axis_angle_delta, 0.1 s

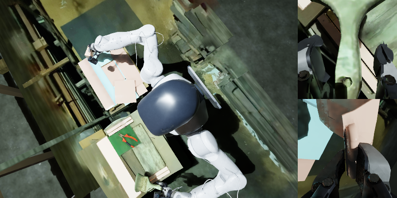R 245 -756 222, 44 -52 -73, 47 -56 68, 12. L 380 420 186, 53 -41 -74, -64 -77 -3, 55. Camera 175 -4 1297, -9 -14 -99, -84 55 0

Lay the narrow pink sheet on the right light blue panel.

right position: -1.3 -2.2 -0.5; rotation: 0.00 0.00 -1.00 9.5; gripper: 0.0
left position: 0.0 0.0 0.0; rotation: 0.41 -0.78 0.47 0.1; gripper: 1.4
